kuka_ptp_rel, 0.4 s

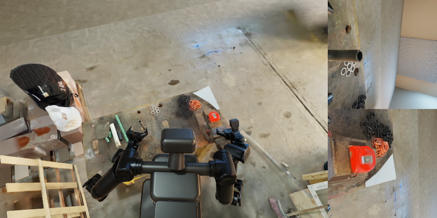R joints 23 -10 -24 -152 14 72 50, 352 -343 226, 78 18 -60, 24 -97 2, 107. L joints 30 41 -17 -109 37 -15 14, 391 255 113, 96 -17 -20, -14 -98 15, 107. Camera -199 31 1430, 49 3 -87, 4 -100 -2

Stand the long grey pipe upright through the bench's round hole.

L: PTP_REL {A1 15.35, A2 5.14, A3 5.72, A4 -9.14, A5 -0.92, A6 -5.36, A7 2.29}
L: GRIP(106.4)
